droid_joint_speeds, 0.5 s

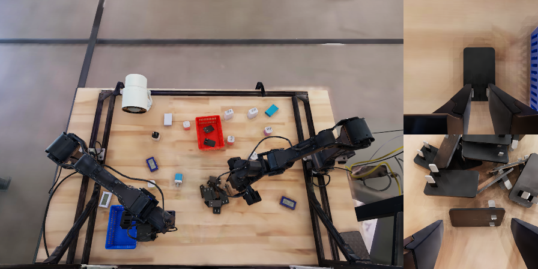R joints 10 94 37 1 -8 -10, -83 -115 29, -23 53 -82, 92 38 0, 60. L joints -34 106 63 -38 15 54, -232 197 37, -30 1 -95, 0 100 1, 15. Camera -302 15 1041, 41 -1 -91, 0 -100 1

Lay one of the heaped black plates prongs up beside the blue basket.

[0.01, 0.12, 0.03, 0.08, 0.00, 0.01, 0.46, 0.00, 0.04, -0.01, 0.03, 0.00, 0.01, 0.63]
